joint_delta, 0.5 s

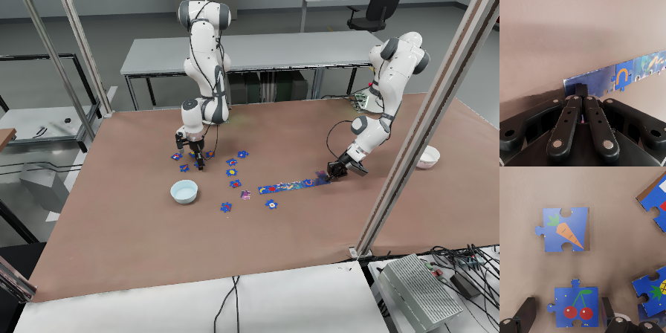R joints 12 16 -19 -153 27 167 48, 396 -608 8, 0 -1 -100, -98 -18 0, 70. L joints -20 56 -22 -87 -29 157 -6, 588 7 16, 1 -57 -82, 1 -82 57, 0. Camera 1492 -486 987, -73 9 -68, 12 99 0

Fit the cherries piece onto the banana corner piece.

R501495499494499499501499 L499507500506500500500499
